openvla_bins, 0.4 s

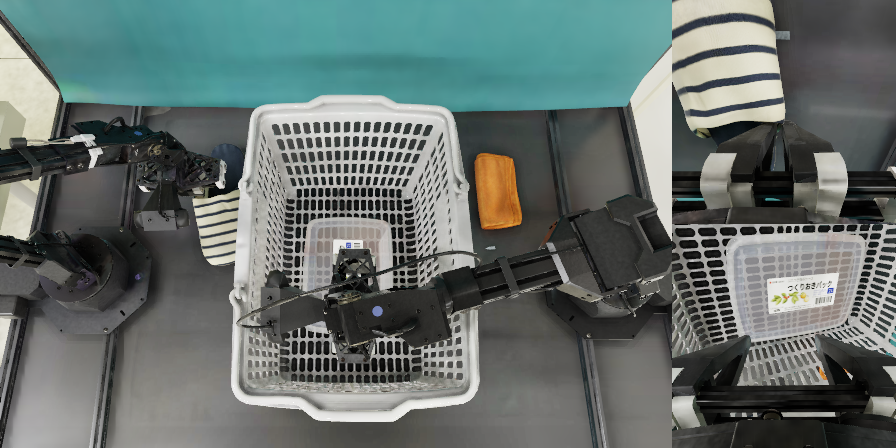R 28 110 770, 3 2 100, 1 -100 2, 62. L -265 -62 985, 12 32 94, -99 3 12, 1. Camera 953, 0 -35 -94

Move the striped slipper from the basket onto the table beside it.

125 131 134 129 131 128 255 128 131 136 127 129 128 0
